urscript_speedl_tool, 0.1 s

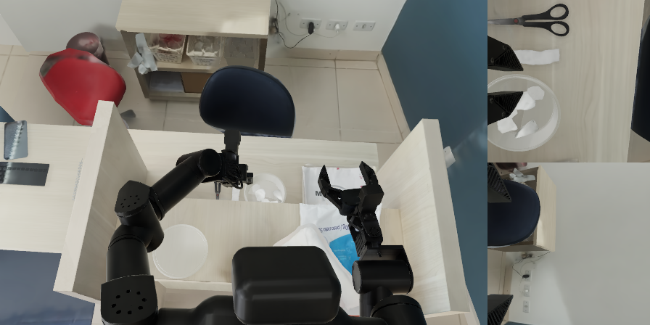R 295 1028 469, -12 24 96, 99 3 12, 103. L 26 1304 518, 21 96 20, 98 -20 -7, 26. Camera 1432, 2 91 41, 100 -2 0

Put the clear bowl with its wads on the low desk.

speedl(in_tool([0.000, 0.000, 0.000, 0.00, 0.00, 0.00]), a=5) # right
rq_move(0) # right
speedl(in_tool([0.072, 0.013, -0.126, 0.00, 0.00, 0.00]), a=5) # left
rq_move(189) # left
